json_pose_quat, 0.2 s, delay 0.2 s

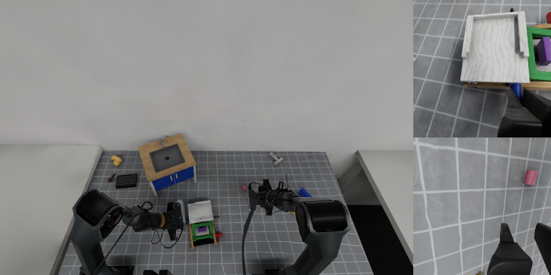R 324 -264 64, 44 7 -90, 90 4 44, 34. L 217 67 42, 22 -58 -78, -97 -16 -16, 13. Camera -78 -27 965, 63 1 -78, 1 -100 0
{"right": {"position": [0.324, -0.264, 0.064], "rotation": [0.139, 0.669, 0.708, 0.182], "gripper": 0.034}, "left": {"position": [0.217, 0.067, 0.042], "rotation": [0.150, 0.702, -0.631, 0.294], "gripper": 0.013}}

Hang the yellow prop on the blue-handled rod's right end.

{"right": {"position": [0.321, -0.327, 0.072], "rotation": [0.190, 0.710, 0.673, 0.077]}, "left": {"gripper": 0.000}}
